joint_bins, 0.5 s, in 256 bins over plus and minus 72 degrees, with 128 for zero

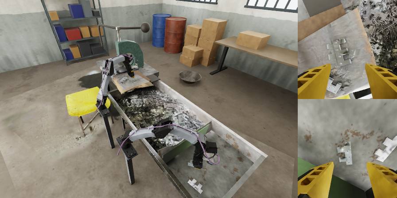R joints -45 149 125 -57 0 10, 375 -628 82, 11 -11 -99, -82 -57 -2, 72. L joints 26 122 118 -73 17 45, 437 409 274, 33 -17 -93, -36 -93 4, 72. Camera -211 -860 1067, 44 65 -62, 83 -56 0

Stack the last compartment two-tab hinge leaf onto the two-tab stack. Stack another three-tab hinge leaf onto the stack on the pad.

130 132 129 130 127 126 199 125 129 123 135 124 118 196
